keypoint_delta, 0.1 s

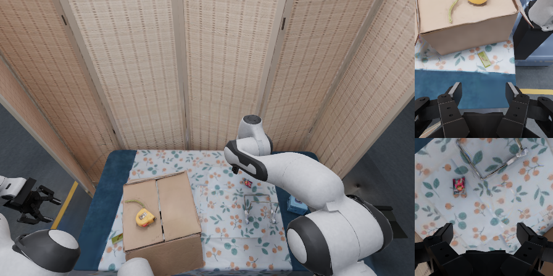R 174 868 607, -1 100 3, -57 2 -82, 85. L -594 809 346, 50 86 0, 1 0 -100, 60. Camera 1132, 1 74 68, 100 -1 0

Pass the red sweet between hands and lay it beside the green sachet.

R572519545483503469521498513 L500500500500500495500500504
